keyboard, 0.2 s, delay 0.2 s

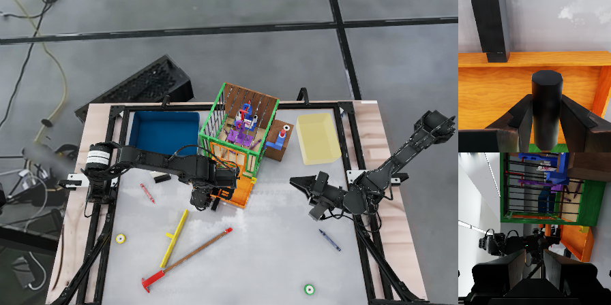R 187 835 268, -90 15 42, 17 98 1, 26. L -78 974 300, 6 98 16, -93 0 36, 20. Camera 1026, -1 92 40, 100 1 0

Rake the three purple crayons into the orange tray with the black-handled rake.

L> a9 s25 x20
